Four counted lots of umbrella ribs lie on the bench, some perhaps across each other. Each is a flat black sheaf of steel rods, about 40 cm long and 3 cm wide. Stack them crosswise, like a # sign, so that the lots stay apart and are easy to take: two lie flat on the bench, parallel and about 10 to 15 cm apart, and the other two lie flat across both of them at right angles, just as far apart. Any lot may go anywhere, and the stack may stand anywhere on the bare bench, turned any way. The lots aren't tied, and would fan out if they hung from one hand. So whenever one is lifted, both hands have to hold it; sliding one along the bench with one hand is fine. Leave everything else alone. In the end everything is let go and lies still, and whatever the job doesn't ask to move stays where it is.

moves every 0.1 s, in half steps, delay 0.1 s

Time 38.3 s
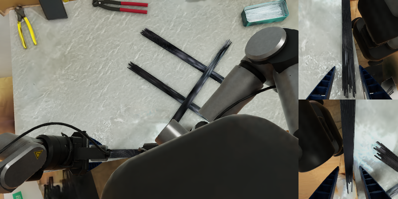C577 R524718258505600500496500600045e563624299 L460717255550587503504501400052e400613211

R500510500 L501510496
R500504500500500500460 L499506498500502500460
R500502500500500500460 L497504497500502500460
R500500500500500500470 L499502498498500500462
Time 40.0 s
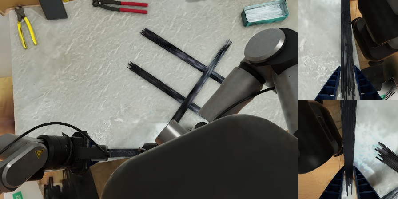C577 R525719258506600500495500600020e563624299 L460718255550586503504501400030e401614211

R503470546500488502490 L506470518500488500490
R507472565502484500490 L510472527500484500490
R505482548502492500490 L507482522502490500490
R502486550502490500490 L507486522502490500490
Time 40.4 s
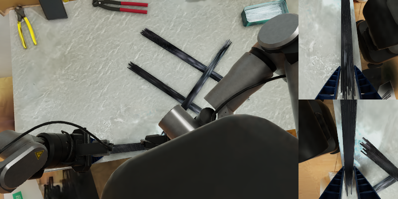C577 R526714267506600500486500599020e567616303 L462713259550586506513500401030e400612211

R505486563500484500490 L512486526500484500490
R506484576502484500490 L514484534502482500490
R505490548502492500490 L511490523502490500490
R505494548502490500490e526484502 L511492521502490500490
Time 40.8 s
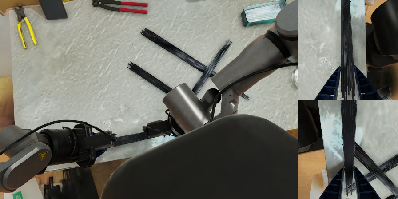C577 R527711277505600501477501597020e571609305 L464711263549587511523500403030e400612213

R507494564500484500490e533482500 L518492527500484500490
R509492574500486500490 L521490534502484499490
R505494547500492500490 L513492524502492499490
R504494550502492500490 L515492524502490500490
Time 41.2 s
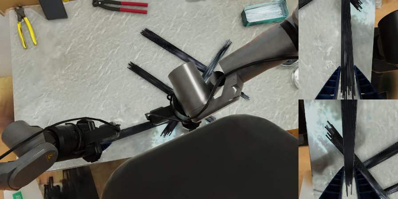C577 R528710289505600501466501594020e576605306 L467710268547587516533500406030e401613215

R504496567502484500490 L520496529500484500490
R506494578502484500490 L522494534502484500490e511522507
R502494550502492500490e513494499 L515494524502490500490e508518502
R503496548500492500490e509498498 L517496523502490499490
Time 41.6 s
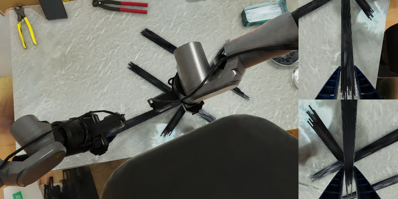C577 R529710301505600502456500590020e578602306 L471709273545587521543500410030e403615217

R503500563500484500490 L522498526500484500490
R504498575502484500490 L526496535500482500490
R503496548502490500490 L517496523500490498490
R500498549502490500490 L519498525502490499490
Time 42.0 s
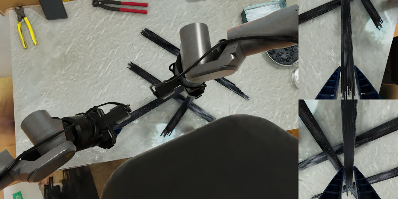C577 R530710313505600502447500585020e578601306 L475709279543587526553500415030e406620219

R498500565500484500490 L525502531500484500490
R500500576502484500490 L528500538500482500490
R498498549502490500490 L517500525502488500490
R496500549502490500490 L519502523502488500490
